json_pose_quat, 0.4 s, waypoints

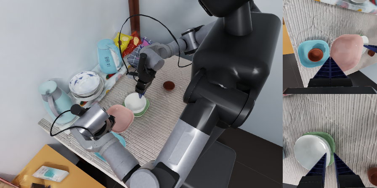R 338 21 55, 18 16 -97, 0 -99 -16, 25. L 336 314 122, 17 -33 -93, -1 -94 33, 2. Camera 16 545 894, 31 -51 -80, -86 -52 0
{"right": {"position": [0.338, 0.021, 0.055], "rotation": [0.079, -0.993, 0.009, -0.088], "gripper": 0.025}, "left": {"position": [0.336, 0.314, 0.122], "rotation": [0.170, 0.982, 0.009, 0.084], "gripper": 0.002}}

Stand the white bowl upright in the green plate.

{"right": {"position": [0.331, 0.008, 0.133], "rotation": [0.132, -0.986, 0.014, -0.096], "gripper": 0.026}, "left": {"position": [0.336, 0.235, 0.119], "rotation": [0.173, 0.981, 0.016, 0.082], "gripper": 0.000}}
